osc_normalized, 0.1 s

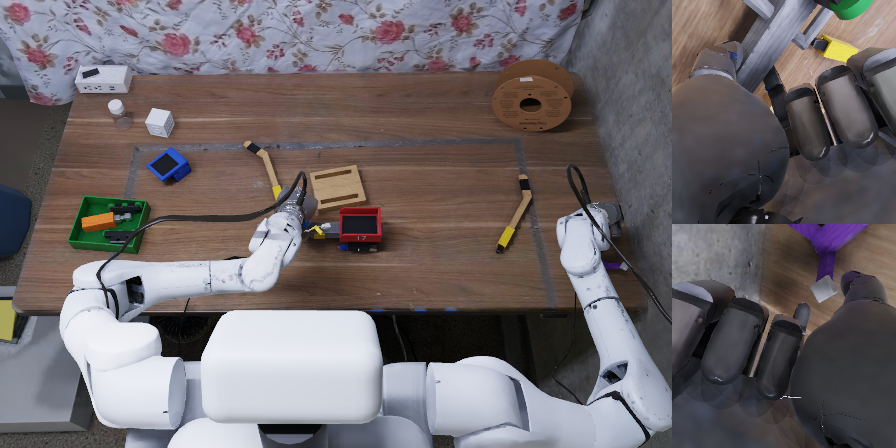R 464 -628 65, -27 -42 -87, -81 59 -3, 36, tips -56 -140 236, -54 -187 236, -23 -145 131, -4 -146 130, 13 -153 123. L 497 54 54, -2 24 -97, 100 5 -1, 19, tips -57 158 216, -59 188 216, -29 158 121, -10 158 117, 5 162 110. Camera -166 -42 1252, 50 1 -87, 1 -100 0

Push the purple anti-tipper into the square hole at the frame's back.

[-0.004, -0.005, -0.013, 0.000, 0.000, 0.000, 0.26, 0.000, 0.000, 0.000, 0.000, 0.000, 0.000, 0.000, 0.000, 0.000, 0.000, 0.000, 0.000, 0.000, 0.000, 0.000, 0.000, 0.000, 0.000, 0.000, 0.000, 0.000, 1.00, 0.000, 0.000, 0.000, 0.000, 0.000, 0.000, 0.000, 0.000, 0.000, 0.000, 0.000, 0.000, 0.000, 0.000, 0.000]
